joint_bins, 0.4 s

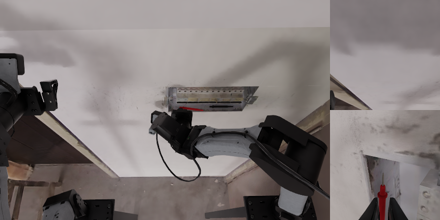R joints 59 113 58 -1 45 -41, 322 -14 32, 81 -3 -58, 58 -7 81, 11. L joints 18 52 66 -48 15 11, 278 355 309, 84 0 -54, -1 -100 -1, 98. Camera -23 42 790, 42 0 -91, -2 -100 -1

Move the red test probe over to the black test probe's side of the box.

128 128 129 127 128 128 28 128 128 128 128 128 128 255
